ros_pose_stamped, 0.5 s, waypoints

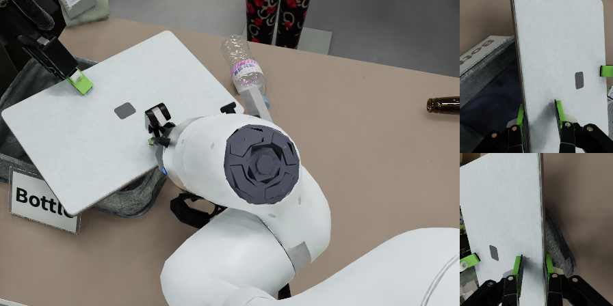R 450 262 108, 48 48 -73, -47 -56 -68, 32. L 531 422 120, -10 -62 -78, -50 -64 58, 40. Camera 27 58 747, 56 14 -81, 24 -97 0
right_pose: {position: {x: 0.4500, y: 0.2616, z: 0.1078}, orientation: {x: -0.870, y: 0.331, z: -0.152, w: 0.332}}
right_gripper: {position: 0.0321}
left_pose: {position: {x: 0.5308, y: 0.4215, z: 0.1200}, orientation: {x: 0.906, y: -0.260, z: 0.039, w: 0.332}}
left_gripper: {position: 0.0396}

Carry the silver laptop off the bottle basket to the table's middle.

right_pose: {position: {x: 0.4078, y: 0.1279, z: 0.1233}, orientation: {x: -0.754, y: 0.540, z: -0.242, w: 0.285}}
right_gripper: {position: 0.0000}
left_pose: {position: {x: 0.5421, y: 0.2156, z: 0.1216}, orientation: {x: 0.801, y: -0.486, z: -0.060, w: 0.344}}
left_gripper: {position: 0.0002}
